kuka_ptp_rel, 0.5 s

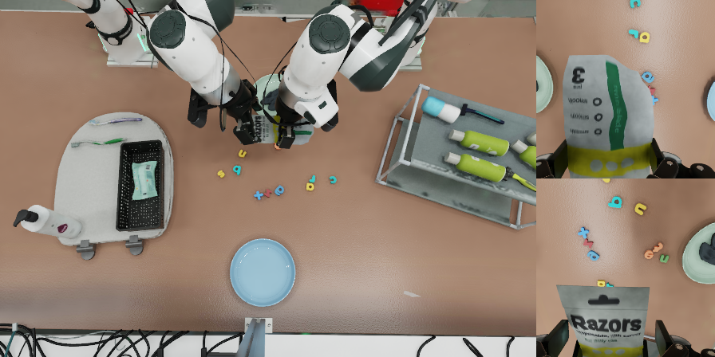R joints 28 16 16 -100 16 132 125, 483 0 298, 1 40 -92, -100 2 0, 89. L joints -31 18 -10 -97 -7 121 -128, 488 55 281, 0 -17 -99, 100 -1 0, 79. Camera 882 21 1035, -33 0 -95, 0 100 1

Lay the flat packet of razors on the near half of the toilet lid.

R: PTP_REL {A1 0.22, A2 0.66, A3 -0.04, A4 0.07, A5 -0.10, A6 0.60, A7 0.07}
R: GRIP(89.0)
L: PTP_REL {A1 0.01, A2 0.00, A3 0.00, A4 -0.07, A5 0.00, A6 0.00, A7 0.00}
L: GRIP(38.5)
